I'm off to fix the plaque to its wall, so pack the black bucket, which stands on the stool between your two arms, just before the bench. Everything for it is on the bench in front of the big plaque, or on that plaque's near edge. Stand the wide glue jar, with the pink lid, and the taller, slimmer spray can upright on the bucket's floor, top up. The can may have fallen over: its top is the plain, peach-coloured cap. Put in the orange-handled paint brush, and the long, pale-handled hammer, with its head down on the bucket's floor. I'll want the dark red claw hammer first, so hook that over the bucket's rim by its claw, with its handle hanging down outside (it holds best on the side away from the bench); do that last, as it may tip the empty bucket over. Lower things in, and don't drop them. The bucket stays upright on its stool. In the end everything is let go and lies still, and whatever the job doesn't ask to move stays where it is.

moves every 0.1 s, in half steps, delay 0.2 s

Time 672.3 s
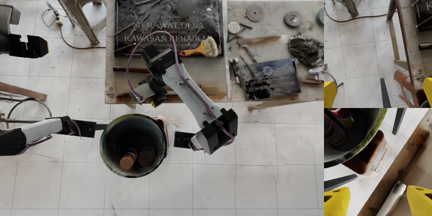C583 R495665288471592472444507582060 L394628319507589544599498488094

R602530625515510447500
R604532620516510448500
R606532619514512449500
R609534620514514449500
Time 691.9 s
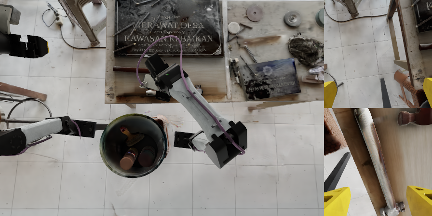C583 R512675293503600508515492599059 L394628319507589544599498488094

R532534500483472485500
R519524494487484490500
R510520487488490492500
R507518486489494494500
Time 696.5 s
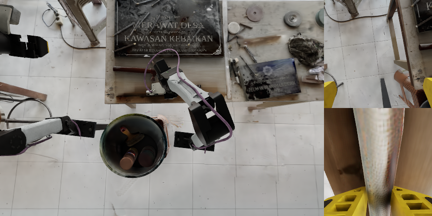C583 R519702294512599500496501600023 L394628319507589544599498488094

R498488501
R498474501
R498454501
R498432501
R499404503
R500382504
R503396503
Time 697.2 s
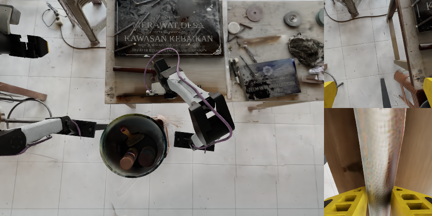C583 R519700294512599497496504600023 L394628319507589544599498488094

R506422498
R509450490
R511462489
R507462495
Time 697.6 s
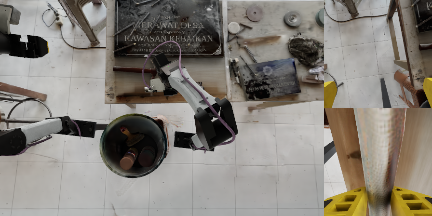C583 R518691295511599498496502600023 L394628319507589544599498488094

R504462500
R503464503
R500472506506500500490
R501484504
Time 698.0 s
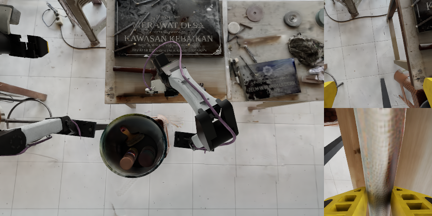C583 R519689294511599497496503600023 L394628319507589544599498488094

R503498501
R504502500
R503502503
R501502504
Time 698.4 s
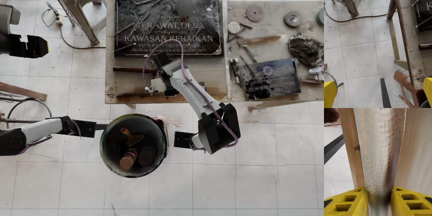C583 R519686294511599499496502600023 L394628319507589544599498488094

hold
hold
hold
hold
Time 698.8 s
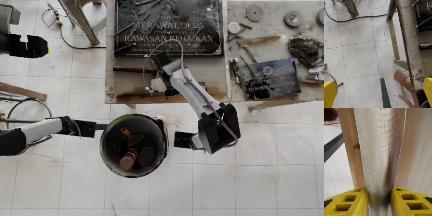C583 R519686294512599499496501600023 L394628319507589544599498488094

R484488491505510507490
R468472480510520513490
R447446465516532524490
R429428453522540532490
R418412436523548540490
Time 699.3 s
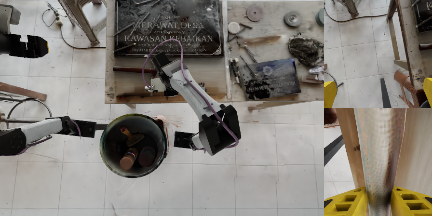C583 R517683294509600504503496600023 L394628319507589544599498488094

R414408425520556544490
R413404418519560548490
R415400422518562551490
R417392432522564554490
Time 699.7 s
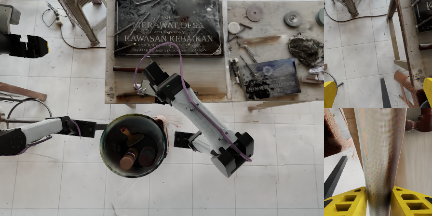C583 R504667283492598520524483596023 L394628319507589544599498488094

R415380444526568559490
R414378453529570562490
R415380454531572565490
R413396455529574566490
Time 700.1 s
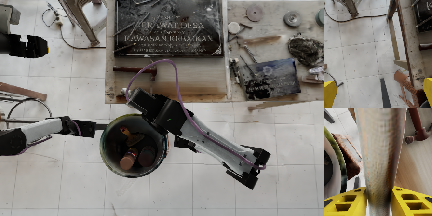C583 R492651268478591534549480585023 L394628319507589544599498488094

R410406454530576570490
R413436460528572564490
R412462464526568561490
R431492478520556550490
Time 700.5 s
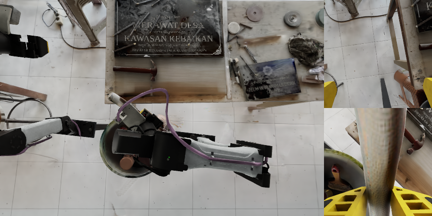C583 R479638255468578555576486564023 L394628319507589544599498488094

R447504487518544545490
R465496503515532537490
R473492513514522529490
R473490513511514522490
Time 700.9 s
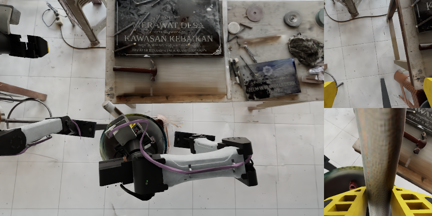C583 R475639250470571563586493550023 L394628319507589544599498488094

R471492509509508518490
R471494509509506516490
R471494507510506515490
R473496507508504514490
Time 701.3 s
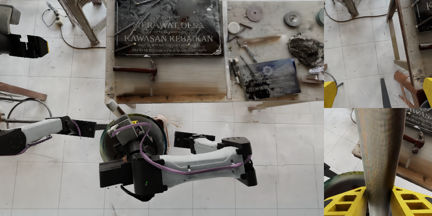C583 R475639251470569566589495546023 L394628319507589544599498488094

R477496503506502510490
R483494500504500509490
R491494499500500506490
R496496500
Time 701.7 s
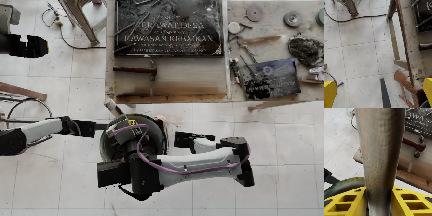C583 R472639252468565569590497544023 L394628319507589544599498488094

hold
hold
hold
R503524497
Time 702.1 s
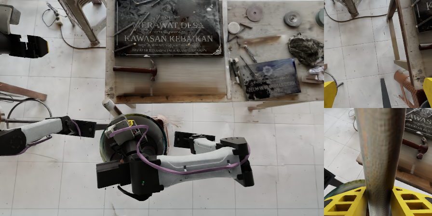C583 R471639252467565569590499544023 L394628319507589544599498488094

R504548494
R504578490
R505584485
R500582483499500509490
R495576483499502513490
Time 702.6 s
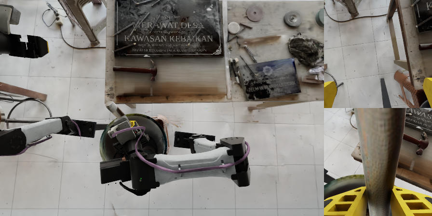C583 R473651251471566569589493544023 L394628319507589544599498488094

R494576485500502515490
R492578486499502513490
R493584488500502511490
R492588486501502508490
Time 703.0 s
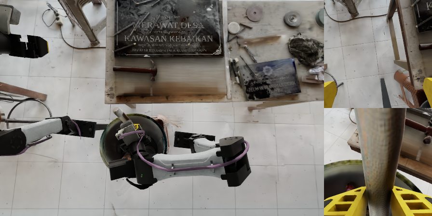C583 R474668248469566569589496545023 L394628319507589544599498488094

R492592486501502508490
R492592486501502508490
R494592490499502509490
R492592490499502509490
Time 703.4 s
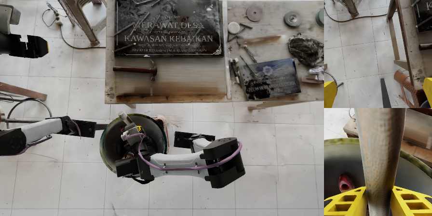C583 R474682246469565569589495545023 L394628319507589544599498488094

R493586492499502509490
R493580492500502506490
R491566495500502506490
R493554499500502506490
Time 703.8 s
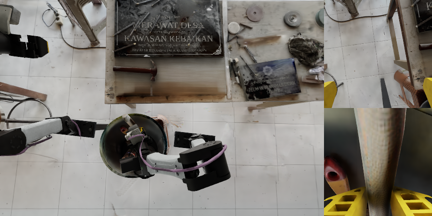C583 R474697245469566569589496544023 L394628319507589544599498488094

R498540501500500506490
R501534502
R503522503
R505514502
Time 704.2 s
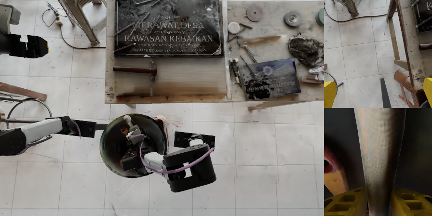C583 R473705244467565568590500544023 L394628319507589544599498488094

R510510503
R512510504504500494490
R514510503503500492490
R514510503503500492490
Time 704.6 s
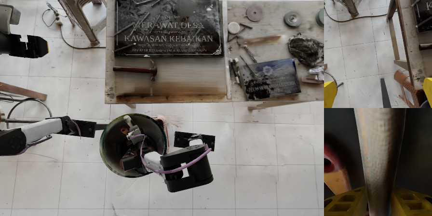C583 R472705244465564568590502544023 L394628319507589544599498488094

R512508504501500493490
R512508504501500493490
R512506504501500493490
R510506503
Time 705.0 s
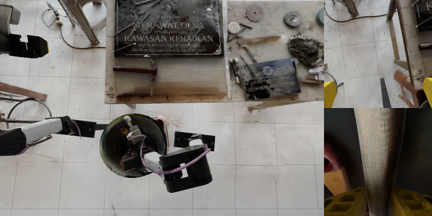C583 R472706244465564569590501544023 L394628319507589544599498488094

R507504501
R505502502
hold
hold
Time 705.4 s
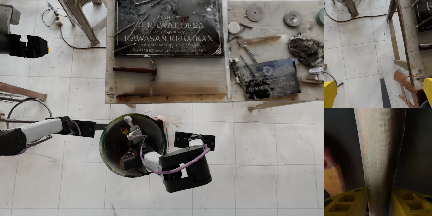C583 R474707244467564569590498544023 L394628319507589544599498488094

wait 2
R499506498
R499514498
R499520498
R499526498
R499520498
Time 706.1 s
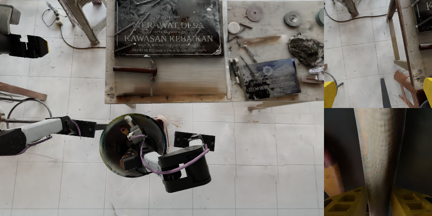C583 R474707245467563570590497544023 L394628319507589544599498488094

R501514497
R501512497496500500520
R501512497496500500520
R501512497496500500517
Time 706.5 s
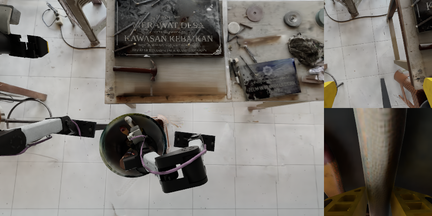C583 R473709245467563570590498544024 L394628319507589544599498488094

R503514497495500498500
R505516496495500498500
R505514496495500498500
R505496496495500498500
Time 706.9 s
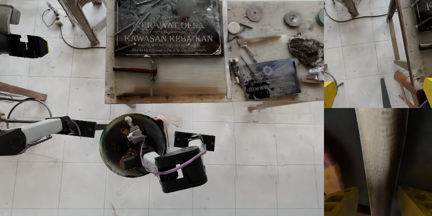C583 R473709245466562571590499544041 L394628319507589544599498488094

R500478496
R500456496
R497436497494498500500
R492444497494498502500
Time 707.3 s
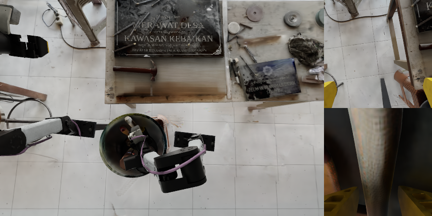C583 R474708245468563571590497544041 L394628319507589544599498488094

R491464495
R495486493
R498492494
R493492494
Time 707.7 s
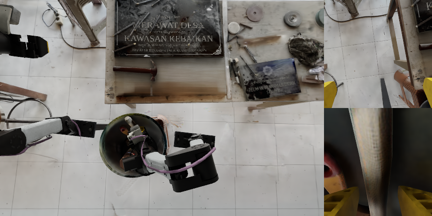C583 R474702245467562571590499543041 L394628319507589544599498488094

R491490493
R491490493
R491490495
R495492498
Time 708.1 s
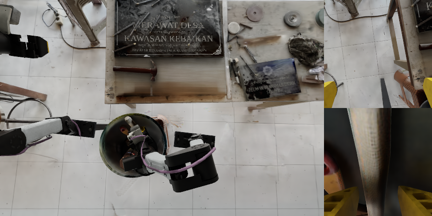C583 R474702245467564570590498544041 L394628319507589544599498488094

hold
hold
hold
hold
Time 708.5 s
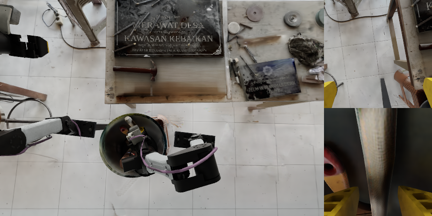C583 R473701244466564569589499545041 L394628319507589544599498488094

R498486501
R498474501
R499458503
R500452504
R505446507 L524508501498502501460
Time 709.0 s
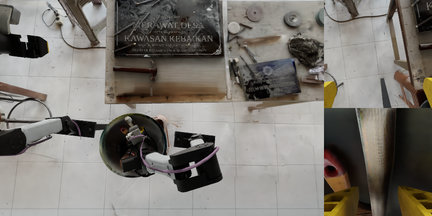C583 R473698244466564569590500545041 L394628319507589544599498488094

R507444506 L550518501494502502460
R507436508501500493500 L577532499490502502477
R506428510501500493500 L584540499490498502500
R518422519499502492500 L591548500488492503500
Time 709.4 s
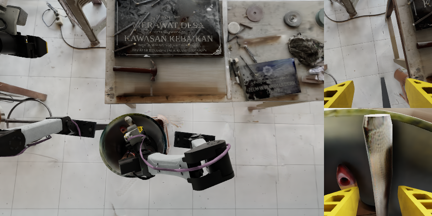C583 R472687245465563569590502544041 L402630318508591542598499483054

R532418526497502493500 L596556503488490503500
R559420545494506490540 L609564504487490505500
R579426557491510488540 L618568504487488505500
R602432571486514486534 L625566506489488504500
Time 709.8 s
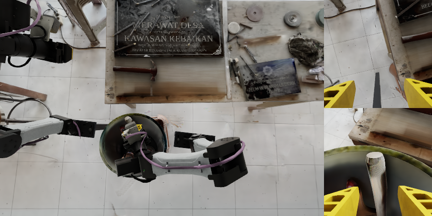C583 R474672249465564568591505542060 L420638316508594534598499478053

R611440574483514485514 L627566505489486504500
R622446572480514482507 L627566505491486504500
R626452566479512480500 L632560507493488503500
R628458556477510481500 L635554508496488500500
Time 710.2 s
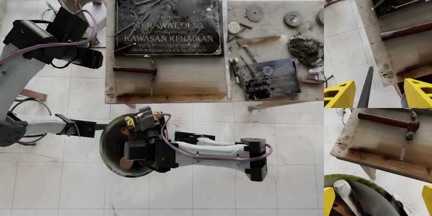C583 R491659264474569567596507529093 L442650314505597524597501477053

R628462550475510482500 L634554507497490499500
R625460543475508482500 L631560499496490500500
R621458540474506484500 L629566494496492501500
R615452540475504486500 L625572489496492501500
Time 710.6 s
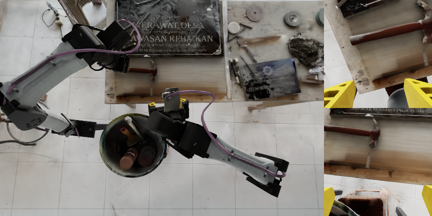C583 R515649276488576564599505511093 L465660314504598520597501476053

R609448540477502490500 L619576485496492501500
R600446546480498493500 L597572485496492501500
R595446550483496494500 L583566486496494501500
R591456556481492497500 L556556490498494501500
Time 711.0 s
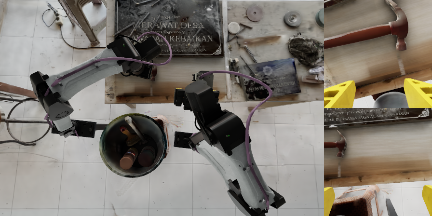C583 R542635285503581558600502492093 L488674310503599517597501476053

R591460560485490500500 L541550494498494501500
R581468552488488503500 L522534496
R569474543491488504500 L511520500
R548480535491488506500 L506510500
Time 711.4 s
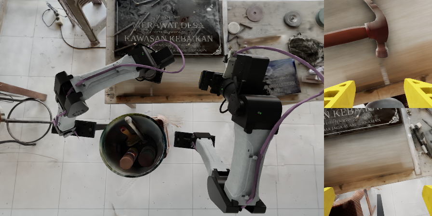C583 R560629294510586551599498484093 L494681309503599516597501478053

R539488532492488507500 L504506500
R518498523494490507500 L502506499
R502506516496490506500 L501508497
R490508513499490507500 L499508496
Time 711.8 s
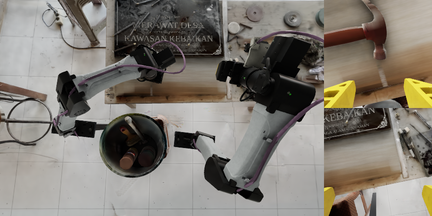C583 R569625297509587548599498484093 L494681310504599517598500479053

R491506514500492506500 L497508497
R491504516502494506500 L497504497
R493504516502496506500
R495504515
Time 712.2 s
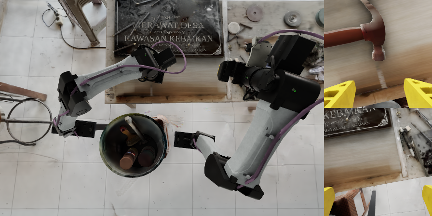C583 R568625297507588547599499487093 L495682310503599516598500479053

R497502514
R500500511
R501498508
R501496504
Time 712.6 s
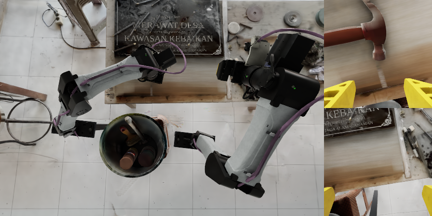C583 R568626298504588547599502489093 L495682309503599516598501479053

hold
hold
hold
hold
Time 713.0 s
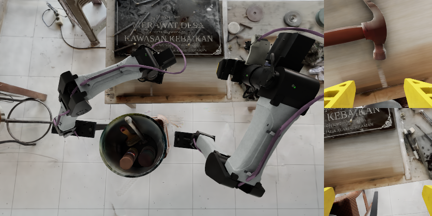C583 R568626299504588548599502489093 L495683309503599516598501479053

L504528505
L506558510
L506558509
L504578511
L503584514
L504584516
L503582514
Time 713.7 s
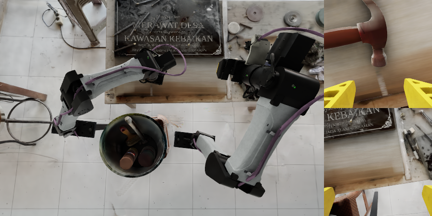C583 R568626299504588548599502489093 L495692310502599515598501479053

L506568515
L504556516
L501538513
L497528510
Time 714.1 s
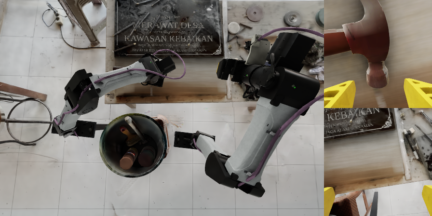C583 R568626299504588548599502489093 L496701310502599516598501479053

L493520509
L492518507
L490518506
L490518506
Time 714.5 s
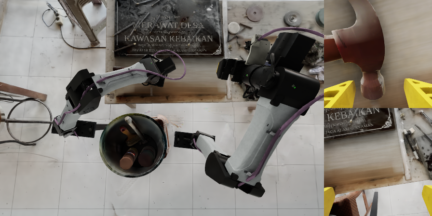C583 R568626299504588548599502489093 L497702311504599516598500479053

L489516504499500503460
L493512503499500503460
L497506499498500501468
L500504500500500500476
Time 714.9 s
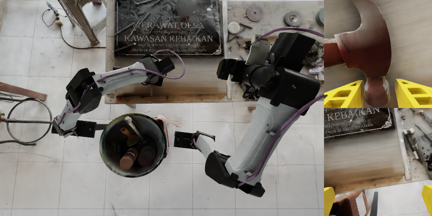C583 R568626299504588548599502489093 L496703312502599516598501479025

L500504500500500500476
L500504500500500500476
L500490500
L500476500
L500456500
L502434499
L503406501
